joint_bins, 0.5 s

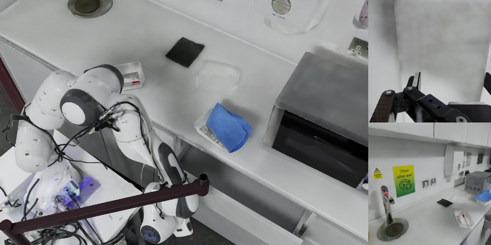R joints -46 33 -32 -130 93 110 -63, 460 273 -98, -5 82 -57, -4 57 82, 87. Camera 802 -263 1278, -34 45 -82, 80 60 0

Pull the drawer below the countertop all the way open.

124 124 116 124 109 129 129 255
